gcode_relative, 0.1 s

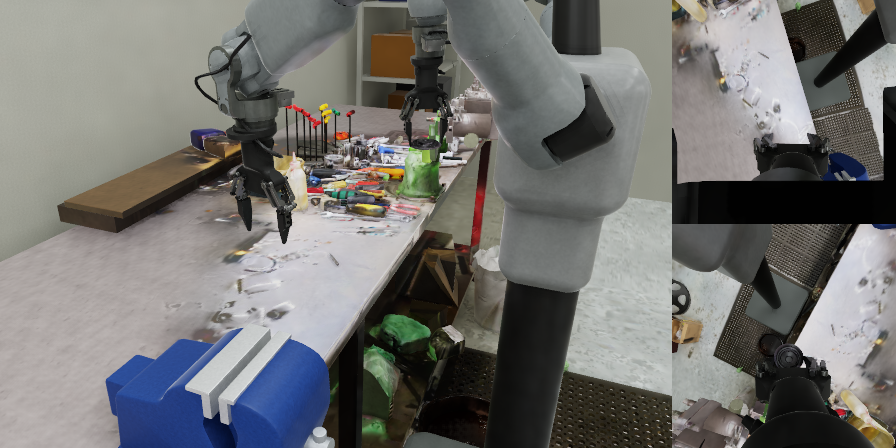R 289 -229 269, -4 -4 -100, 88 48 -5, 71. L 433 259 215, -2 -6 -100, -96 28 1, 85. Camera -16 1006 611, 36 -84 -40, -92 -39 0

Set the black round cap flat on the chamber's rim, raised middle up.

T1 G91 G1 X-9.8 Y-16.8 Z15.7 A0.1 B-0.4 C-2.0 S58.1
T2 G91 G1 X0.0 Y0.0 Z0.0 A0.0 B0.0 C0.0 S85.8
